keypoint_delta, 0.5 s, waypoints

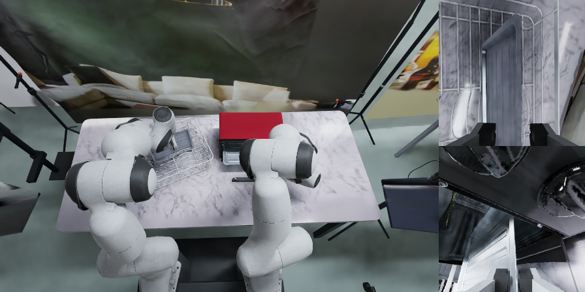R 230 1157 585, -68 45 58, 55 84 -1, 8. L -255 1051 668, -12 96 27, -38 -29 88, 28. Camera 1241, 0 87 50, 100 0 0

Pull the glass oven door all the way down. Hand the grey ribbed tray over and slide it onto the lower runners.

R502499520507509501498495501 L501500500496498505500501497
